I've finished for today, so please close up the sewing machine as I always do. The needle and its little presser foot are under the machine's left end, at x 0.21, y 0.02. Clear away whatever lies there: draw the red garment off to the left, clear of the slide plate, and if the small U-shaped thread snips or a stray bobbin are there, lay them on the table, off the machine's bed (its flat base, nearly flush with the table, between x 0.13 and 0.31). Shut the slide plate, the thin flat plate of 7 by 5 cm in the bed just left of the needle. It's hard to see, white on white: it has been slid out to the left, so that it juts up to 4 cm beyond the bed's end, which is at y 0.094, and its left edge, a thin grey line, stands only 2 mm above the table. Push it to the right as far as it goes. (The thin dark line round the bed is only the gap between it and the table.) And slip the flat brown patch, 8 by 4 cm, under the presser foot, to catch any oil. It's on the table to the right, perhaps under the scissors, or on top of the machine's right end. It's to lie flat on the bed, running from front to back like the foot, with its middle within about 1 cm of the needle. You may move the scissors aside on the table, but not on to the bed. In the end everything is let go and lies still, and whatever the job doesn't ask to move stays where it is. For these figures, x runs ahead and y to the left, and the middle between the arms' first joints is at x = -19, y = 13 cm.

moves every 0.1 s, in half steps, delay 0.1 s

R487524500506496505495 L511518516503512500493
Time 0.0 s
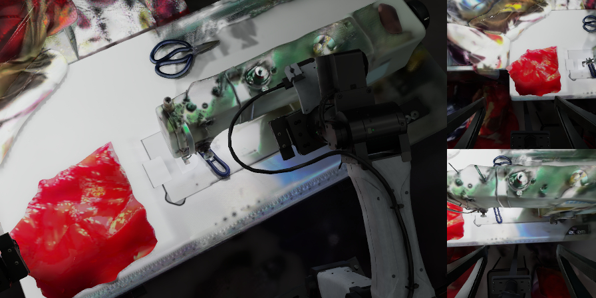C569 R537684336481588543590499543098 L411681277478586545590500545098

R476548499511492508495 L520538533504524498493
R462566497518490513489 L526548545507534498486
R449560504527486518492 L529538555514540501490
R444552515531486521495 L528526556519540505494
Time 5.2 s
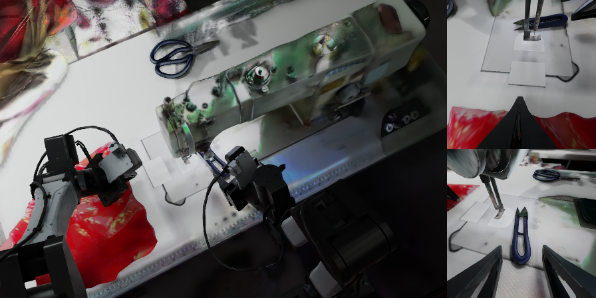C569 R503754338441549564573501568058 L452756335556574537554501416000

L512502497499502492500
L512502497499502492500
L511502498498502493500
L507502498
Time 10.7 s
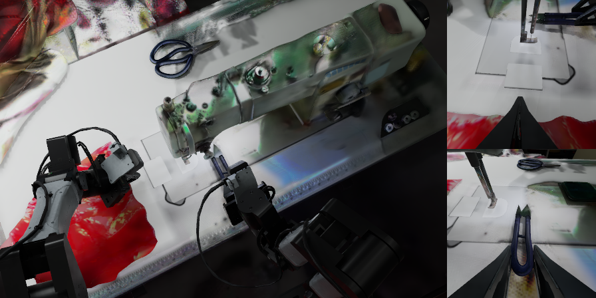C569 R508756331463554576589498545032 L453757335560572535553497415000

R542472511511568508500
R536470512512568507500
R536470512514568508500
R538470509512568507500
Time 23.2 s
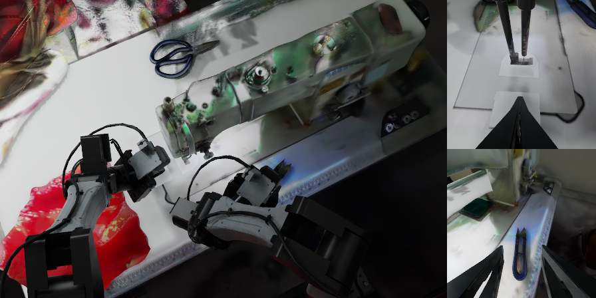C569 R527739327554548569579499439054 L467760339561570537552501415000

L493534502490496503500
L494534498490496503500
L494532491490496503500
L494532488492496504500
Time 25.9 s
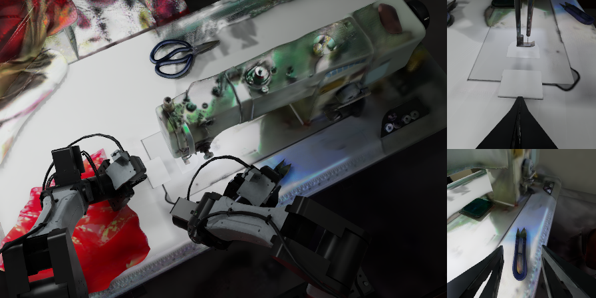C569 R527739327554548569579499439054 L457761335567562541552500415000

L488546476492498501500
L490544477490498503500
L491544476489498504500
L490544477490498507500
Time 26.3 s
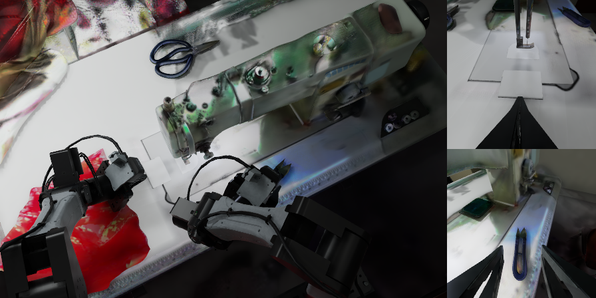C569 R527739327554548569579499439054 L457761335569559542552500414000

L491544476488498509500
L491544476487496508500
L491544476487496508500
L491544476487496508500
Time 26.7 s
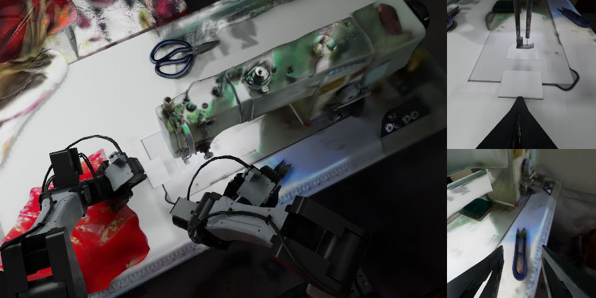C569 R527739327554548569579499439054 L457761335569559542552501414000

L491544476487496508500
L491544476487496508500
L491544476486496509500
L489544474486496509500
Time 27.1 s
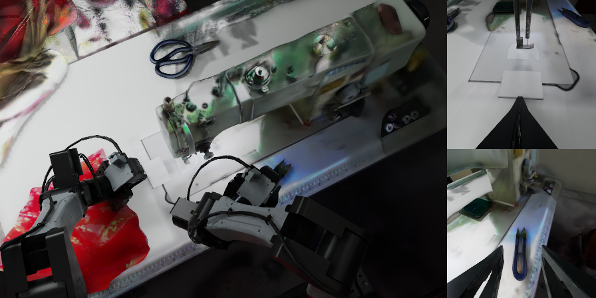C569 R527739327554548569579499439054 L457761335569559543552501414000

L489544474486496509500
L489544474486496509500
L496544479486496509500
L502546481486496509500
L505546484486496509500
L505546486486496509500
L511546488486496509500
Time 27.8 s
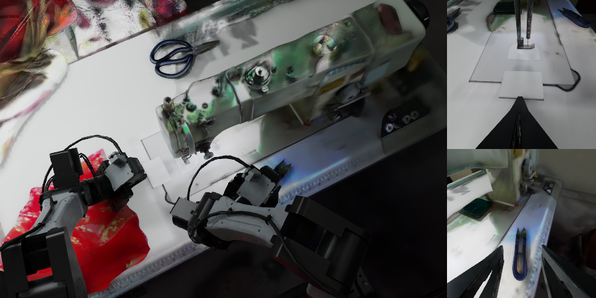C569 R527739327554548569579499439054 L457761336569559543552502415000

L514548488484496508500
L518548486484496508500
L521548486482498507500
L524548488482498507500
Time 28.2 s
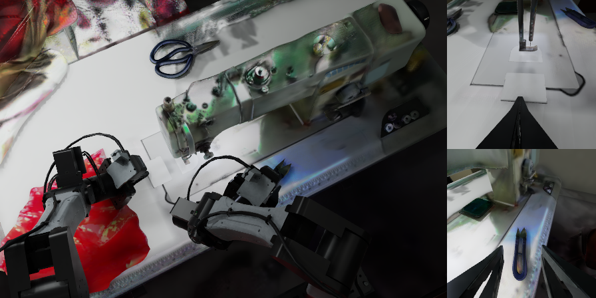C569 R527739327554548569579499439054 L458761338568559544553503415000

L525548487482498507500
L526550485484498505500
L528550483484498505500
L525550481482500504500
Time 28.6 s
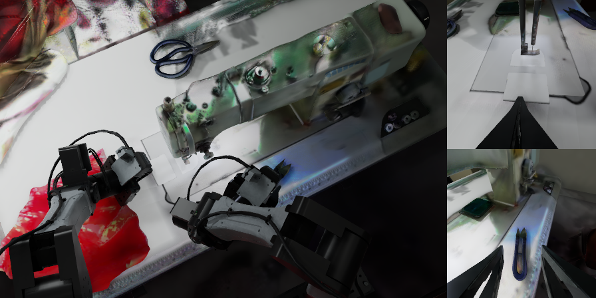C569 R527739327554548569579499439054 L461761340567559545553504416000

L524550478481500505500
L527552478479500504500
L524552475479500504500
L521552473479500504500
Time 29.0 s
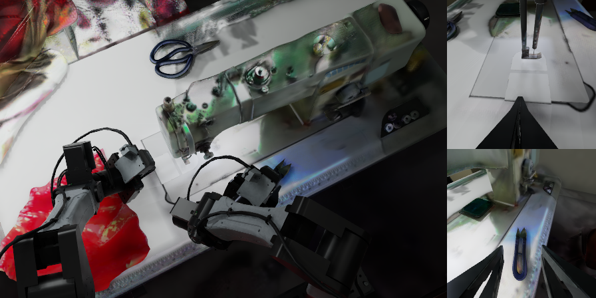C569 R527739327554548569579499439054 L462761341567559545553505416000

L517552470480500503500
L516552469480500503500
L516552469479500504500
L516552469480500503500
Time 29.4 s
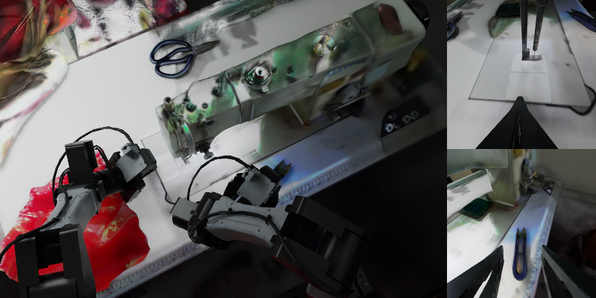C569 R527739327554548569579499439054 L462761341567559545554504416000

L516552469482500504500
L516552469482500504500
L516552469482502504500
L514552468479502504500
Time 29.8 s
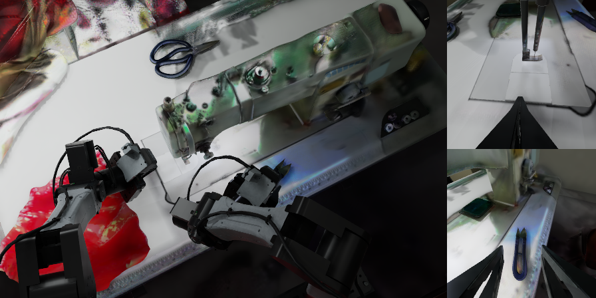C569 R527739327554548569579499439054 L463761341566559546554505416000

L513552467479500504500
L513552467479500504500
R514480511499494502500 L508528466480500503500
R527460521499488502500 L504506465479500504500
R548428536499478502500 L501480466480502503500
R554404548499468502500 L495456466482502504500
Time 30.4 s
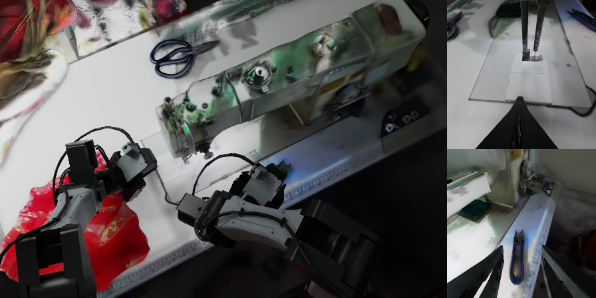C569 R534733329550550571581502442054 L463761341566562543554502416000

R558392556498462496500 L488434463485500504514
R553390563496456492500 L482414471493498502506
R538406559492454487500 L480406477503496500511
R526422555491452486500 L470408483508494499505
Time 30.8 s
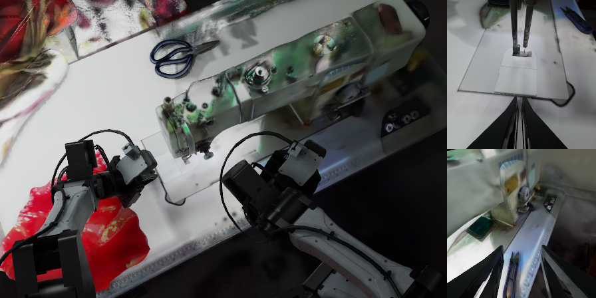C569 R546718335542550576586505449054 L462757335565566538555494417007

R516430552492452487500 L467418480511492498506
R497446540496460492500 L479440479507494498500
R496432545502462497506 L480450470508492496517
R501420551506462502506 L474450468509490494517
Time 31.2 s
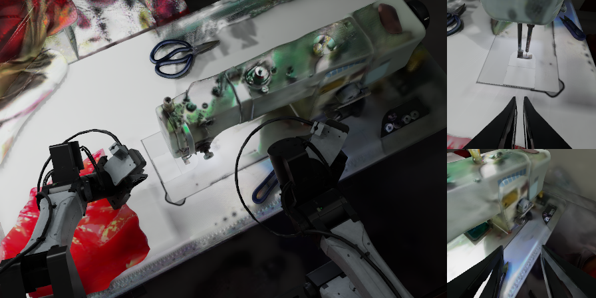C569 R552713339533555577593496463056 L458751333563566542558495419020

R519408557509466504500 L468446463511486496509
R522402564512462507500 L460436470516484495517
R515406569514458505500 L461434473518482496517
R512414570512458504500 L465438473519484495510
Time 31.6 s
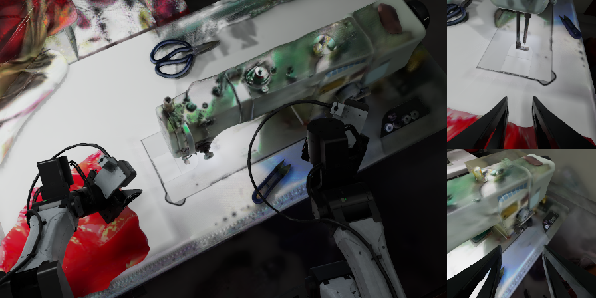C569 R562704347525558577596498471059 L451749325559565547567494426045

R512420577513456502500 L467440475519484495515
R515422579516456502500 L468440476519486495515
R516422578517458500500 L471440478518488496508
R518424582520458500500 L483444490518494496500
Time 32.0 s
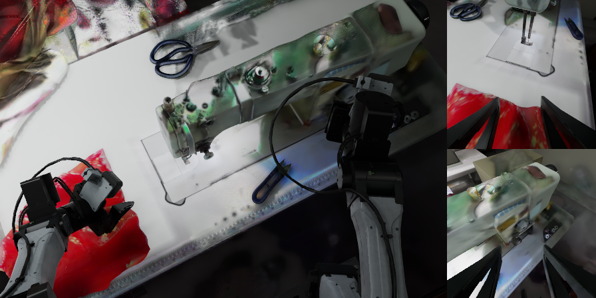C569 R570700356514561578598500482059 L446747320555564554573494432060

R522426587521460499500 L494450498518498496500
R525430587521462499500 L503456502515502496500
R527436591521464496500 L503458502515502496500
R528438592521464496500 L505456504515504496500
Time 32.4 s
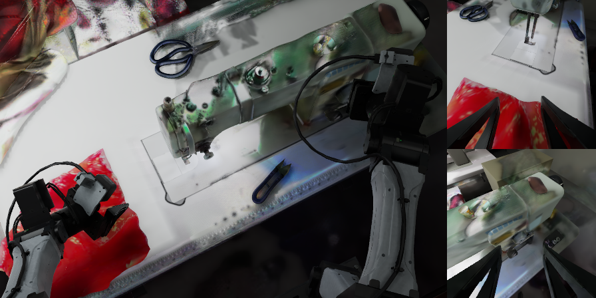C569 R577697367504562578600503493059 L445746319554564555574495433060

R533442593521466496500 L505456504515504496500
R518446569521472496500 L503462502512504497500
R519450567521472496500 L502476501510502497500
R522450570519472495500 L503492500
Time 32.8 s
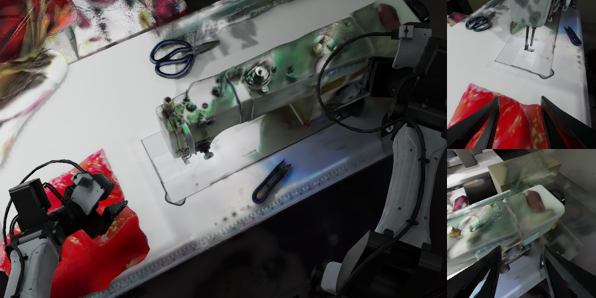C569 R583696376496561579600504502059 L445741320555559558573498432060

R536448588519472495500
R538462586516474495500
R525472577515474496500
R513474565512476497500
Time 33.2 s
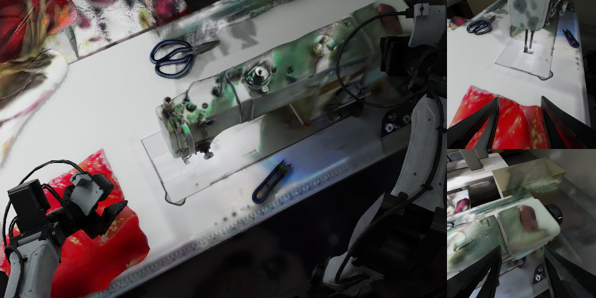C569 R590695388490560580599504510059 L446741320556559558573498432060

R510472556512480497500
R505468539515484496500
R499474532515488496500
R494478531514490495500
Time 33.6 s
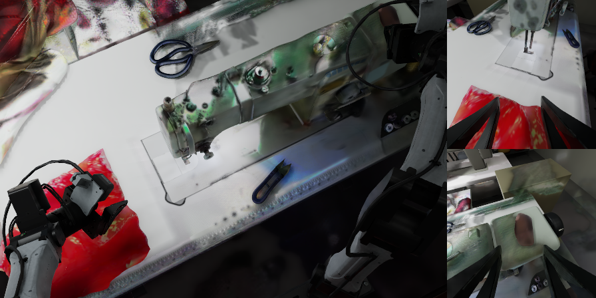C569 R591696393486560579599504514059 L446741320556559559573498432060

R495480536514490495500
R498482539515490496500
R498478539515492496500
R495474539516492495500
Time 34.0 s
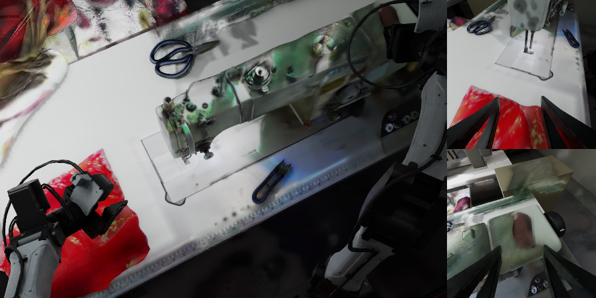C569 R592699394486561578599505514059 L446741320556559559573498432060

R494468541519492495500
R494466538519492495500
R495464534519492495500
R497464530516492495500
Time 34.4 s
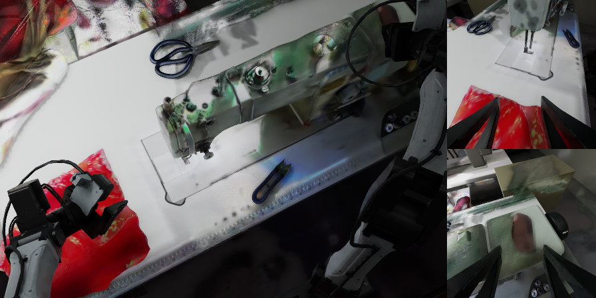C569 R592700396485561578599505515059 L446741320556559559573498432060

R497462528516492495500
R495462526516494495500
R493468522515494496500
R493468522515492496500
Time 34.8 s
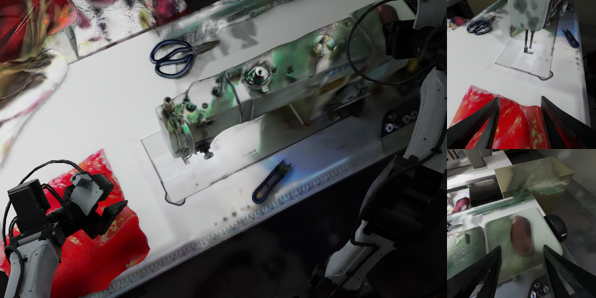C569 R592698397485559579599504515059 L446741320556559559573498432060

R494470521515494496500
R496476515512494497500
R497488508507496498500
R498494503
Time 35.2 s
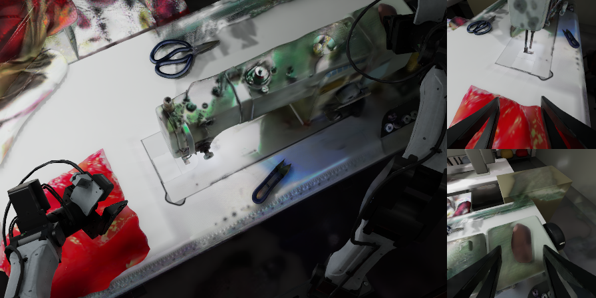C569 R592695399484555582598502517059 L446741320556559559573498432060

hold
hold
hold
R500504500
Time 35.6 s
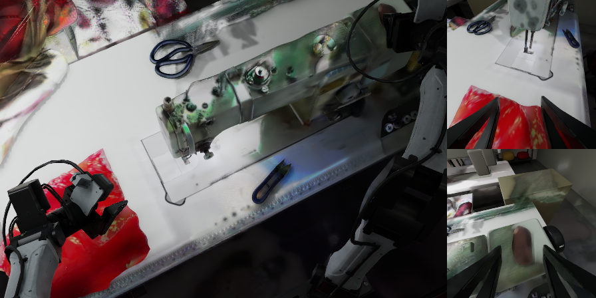C569 R591695400484555582598501518059 L446741320556559559573498432060

R500504500
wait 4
R499514504
R498528509500504500500
R496538512
R498546513497506500500
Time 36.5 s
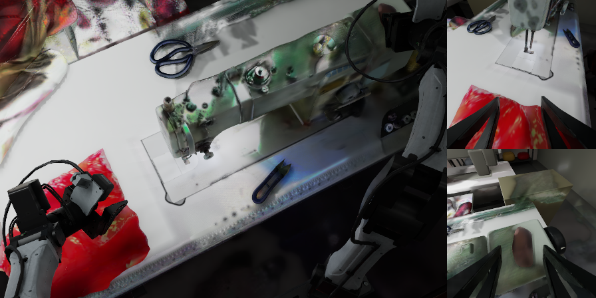C569 R590696401484554583598500519059 L446741320556559559573498432060

R503544510496508502500
R507538508499508502500
R508536503498508503500
R507534500498508503500
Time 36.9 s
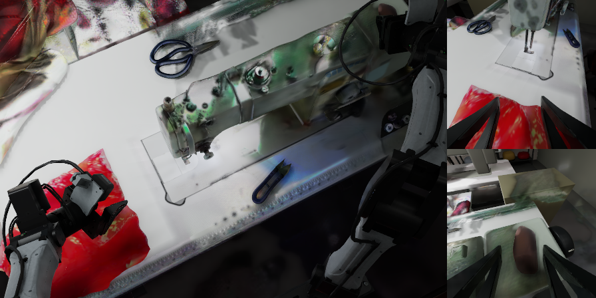C569 R590701402484554583598500519059 L446741320556559559573498432060

R506532499498506503500
R506534499498506503500
R505532496496506502500
R505526496496506502500
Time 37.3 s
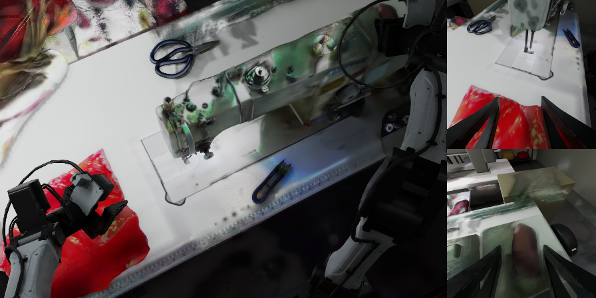C569 R590703403485554583598500518059 L446741320556559559573498432060

R505522496496506502500
R504520498498506503500
R505520496496506502500
R504516495496504502500
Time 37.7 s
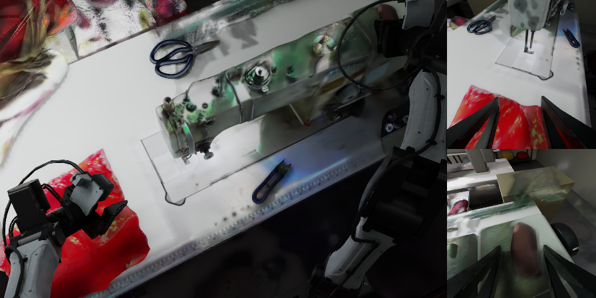C569 R590704403485554583599500517059 L446741320556559559573498432060

R502514494
R502514494
R500514493
R499514494
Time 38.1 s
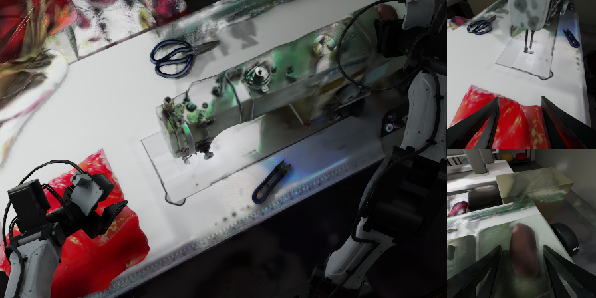C569 R590704403486553584599500517059 L446741320556559559573498432060

R498512493
R498514493
R498512493
R498512493
R498512493
R498512493
R499510494
R499510494
R499510494496500502495
R499510494496500502495
R499510494496502502492
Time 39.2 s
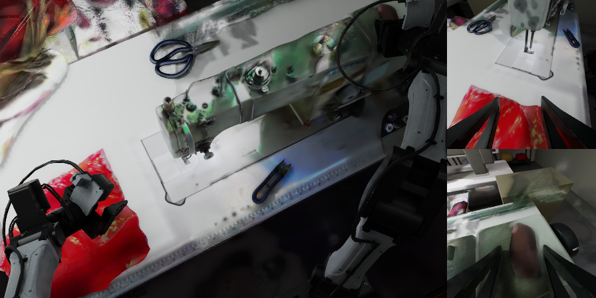C569 R590704403486553584599500516055 L446741320556559559573498432060

R500510497496500502492
R500510497496500502492
R501510498497500500492
R501508498497500500492
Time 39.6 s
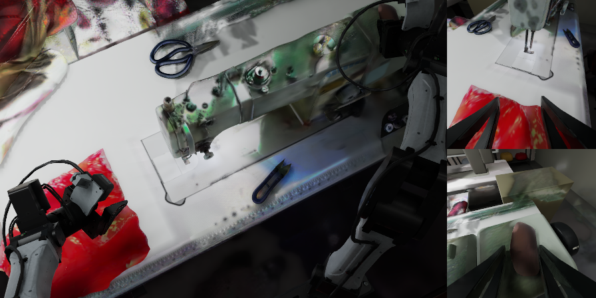C569 R590704403486553583599501516043 L446741320556559559573498432060

R501508498497500500492
R500508500499500502492
R500508500499500502492
R500508500499500502492
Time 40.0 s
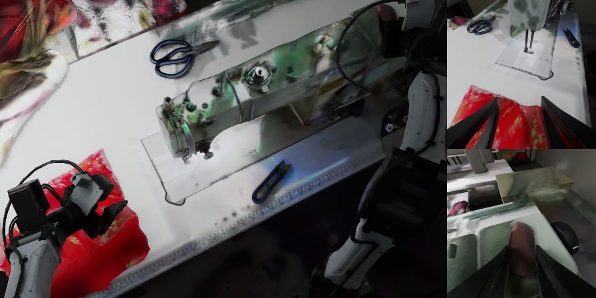C569 R590704403486553583599501516038 L446741320556559559573498432060

R500508500499500502495
R500508500499500502495
R502486501499500502506
R502464501
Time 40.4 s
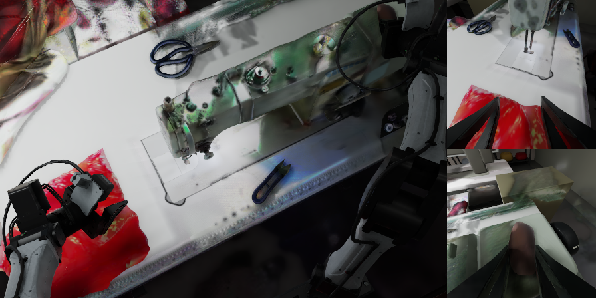C569 R590704402486553583599501516037 L446741320556559559573498432060

R502444504
R504424508
R505428514507500498500
R505432516514500495500
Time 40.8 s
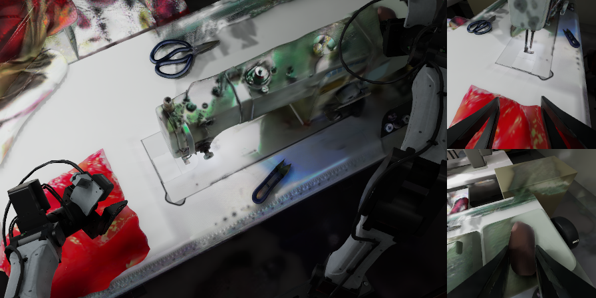C569 R590703400485562577599506515038 L446741320556559559573498432060

R505434519520498493500
R506434522523498493500
R505434524523498493500
R505434524523498493500
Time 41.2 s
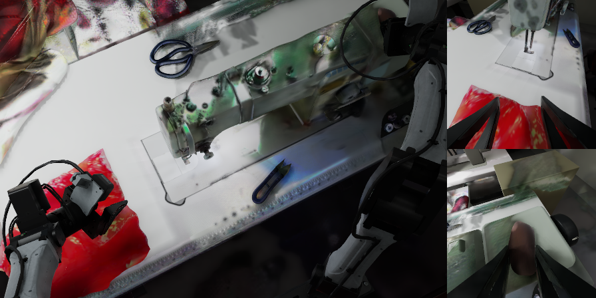C569 R590703400485563577599506514038 L446741320556559559573498432060

R506436525523498493500
R506442522522498494500
R504456518519498495500
R500470513512498497500
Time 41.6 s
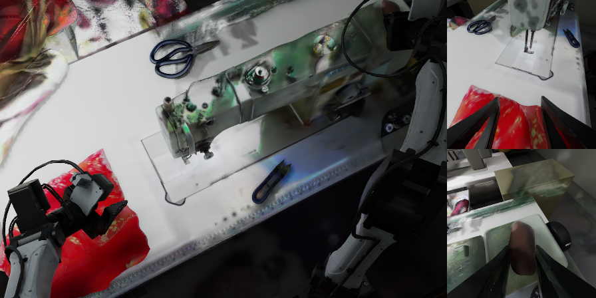C569 R591697402487558581599502515038 L446741320556559559573498432060

R500478507508498499500
R498484503506498499500
R499490502
R498496499
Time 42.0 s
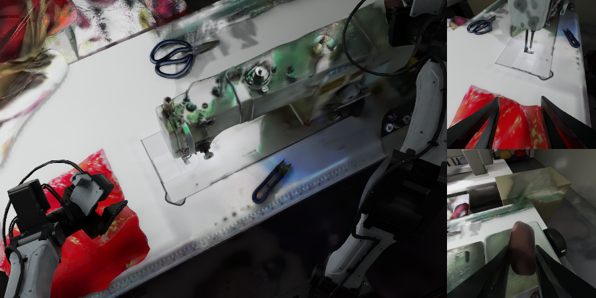C569 R591695403487555582599501515038 L446741320556559559573498432060

hold
hold
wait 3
R496500469500502500500
R494498442500506500500
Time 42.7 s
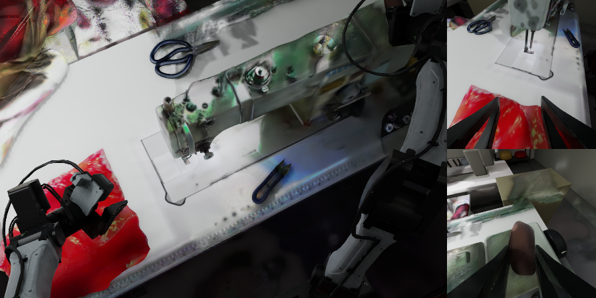C569 R590696402486556582599502516038 L446741320556559559573498432060

R490498414500508500500
R492488408503508500500
R499488409504510498500
R503496440503508500500
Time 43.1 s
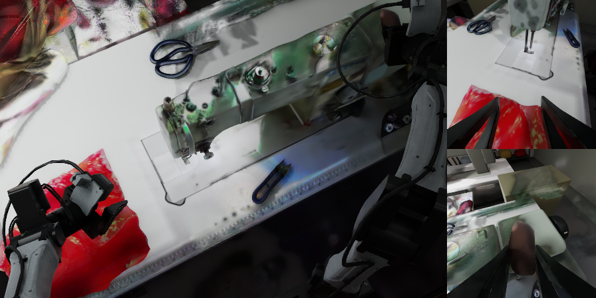C569 R588693387489555583599501513038 L446741320556559559573498432060

R499508439500508500500
R498514433499508502500
R494520412496510502500
R497508435499508502500
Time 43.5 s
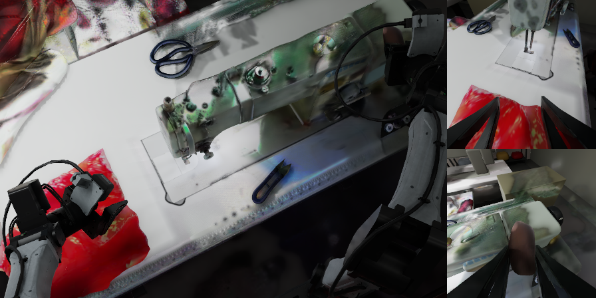C569 R587694378491555583599501510038 L446741320556559559573498432060

R487510438499506502500
R478528436496506502500
R476544429492506504500
R467548435495504504500
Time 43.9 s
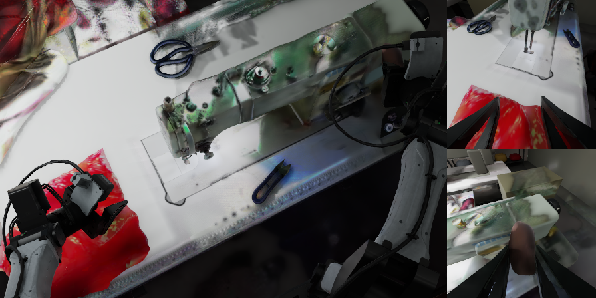C569 R583695367492554584600500509038 L446741320556559559573498432060

R462550444
R459560451496500502500
R453564462
R448564473497498500500
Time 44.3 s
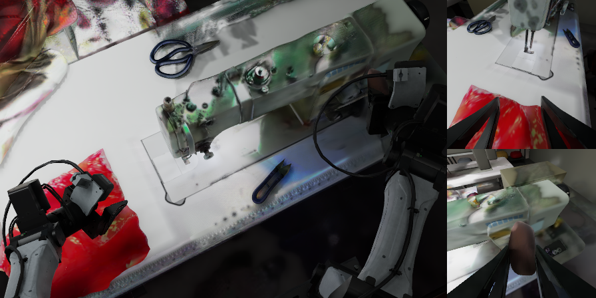C569 R576701358491554584600501510038 L446741320556559559573498432060

R444568475497498500500
R465550483
R466550485498502499500
R464552485501502498500
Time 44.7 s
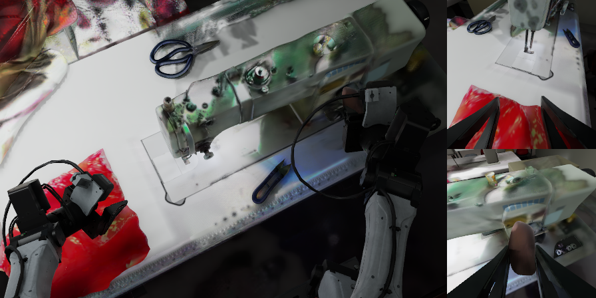C569 R567709354487554583599502514038 L446741320556559559573498432060

R450566477498498499500
R466554482
R468548486500502497500
R464550485501502498500
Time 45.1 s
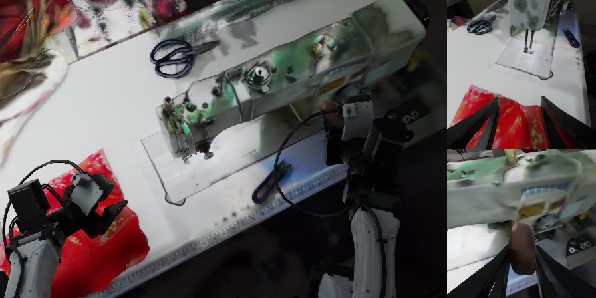C569 R559716351484555582598501518038 L446741320556559559573498432060

R449564479501500498500
R466550482
R466546485501504498500
R464542485501502498500
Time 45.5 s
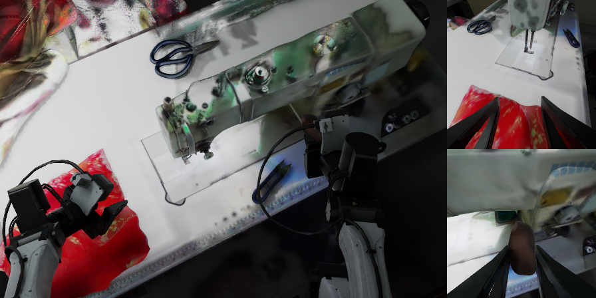C569 R548725347480554581597501524038 L446741320556559559573498432060

R449556479500498497500
R466548485
R466546485500504497500
R461542485502504497500
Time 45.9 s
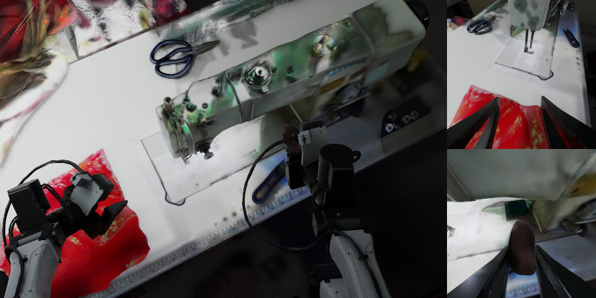C569 R541731344476555580596500529038 L446741320556559559573498432060

R446554479502498497500
R468542486
R471540488502504497500
R461536488505504496500
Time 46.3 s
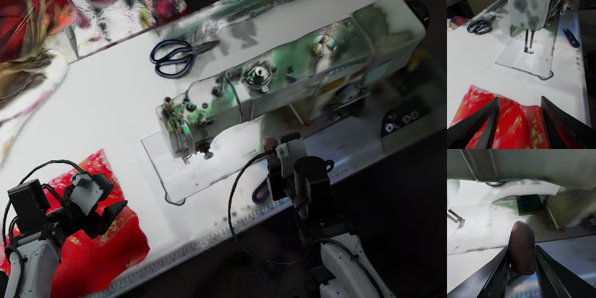C569 R531737340471555578594499535038 L446741320556559559573498432060

R445546480504498495500
R465540486
R470534490505506496500
R462528491508504499500
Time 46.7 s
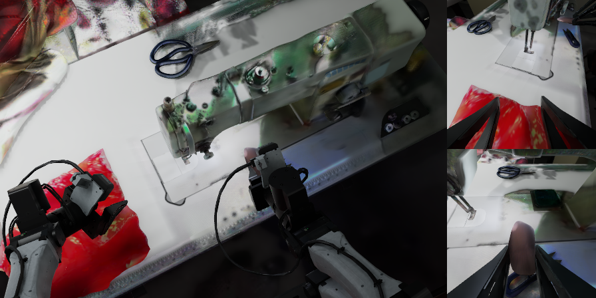C569 R519744336467556576591497542038 L446741320556559559573498432060

R445538480507500498500
R468530489504504498500
R468522489507508500500
R461516488509508502500
